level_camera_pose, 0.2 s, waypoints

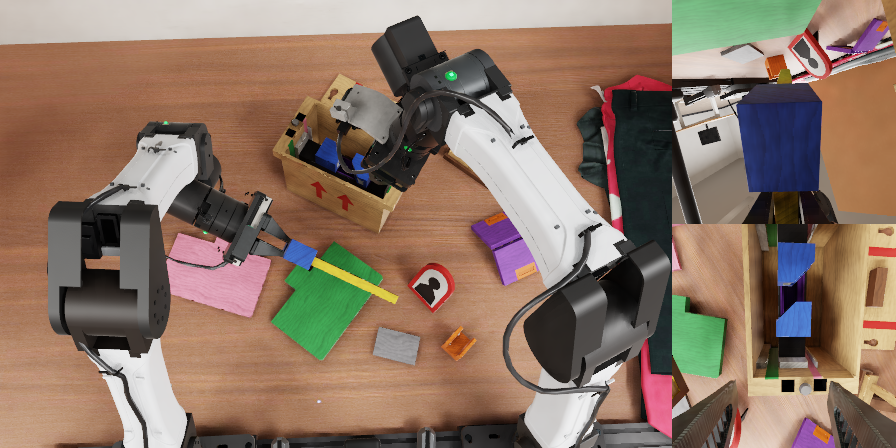R 69 699 360, -22 96 17, 48 -4 88, 55. L -56 749 243, 87 35 -34, 44 -26 86, 12. Camera 896, 0 93 36, 100 0 0
R517675340478596517548496588055 L486687311587535466544474586012

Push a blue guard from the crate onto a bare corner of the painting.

R519677346476596515546498589056 L486687311587535466544474586000
